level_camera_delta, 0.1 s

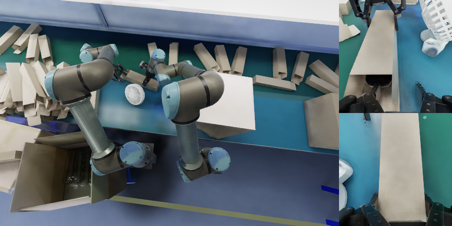R -167 942 592, -36 93 1, 41 15 90, 69. L -345 951 632, 68 67 -29, -40 2 -91, 60. Camera 972, 1 94 34, 100 -1 0

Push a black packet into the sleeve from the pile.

R500500500500500500499 L511504495494500487499
